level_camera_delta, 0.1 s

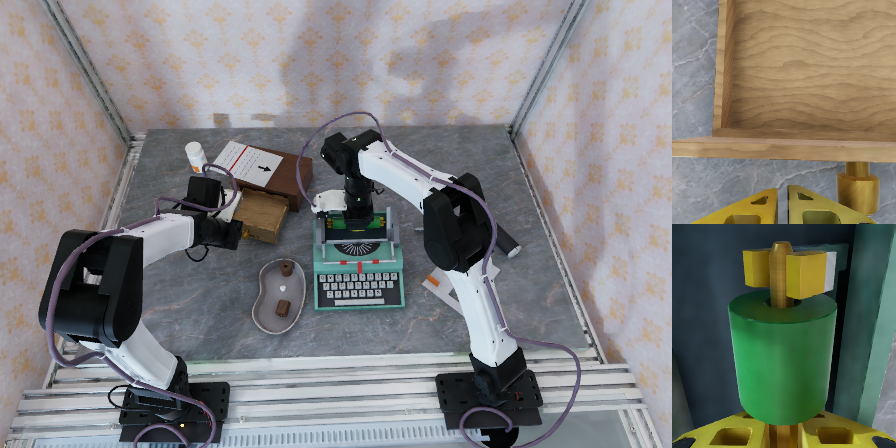R 58 793 536, 2 100 -1, -4 1 100, 9. L -239 815 517, 12 87 48, 97 -1 -23, 0. Camera 866, 1 83 56, 100 -1 0

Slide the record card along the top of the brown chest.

R500501500501500500491 L500500500500500500500
